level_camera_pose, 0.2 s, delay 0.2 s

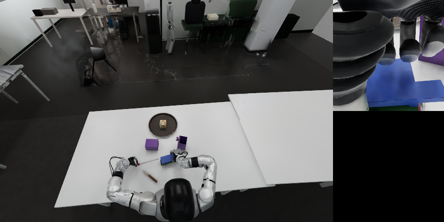R 29 1010 381, -25 96 -12, 23 -6 -97, 51, tips -10 -71 134, -11 -135 132, 4 -79 86, 19 -84 84, 33 -87 74. L -235 1023 335, 59 75 -30, -21 50 84, 13, tips -10 82 132, -12 108 132, -1 79 85, 14 83 83, 28 83 77. Camera 1062, -1 77 64, 100 2 0
R507753345475596488523494403051t500500500i500500500m500500500r500500500l500500500 L441756334559575470479550584013t500500500i500500500m500500500r500500500l500500500

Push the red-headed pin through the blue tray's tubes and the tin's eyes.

R507753345475596488523494403005 L442756334560575471479550584000
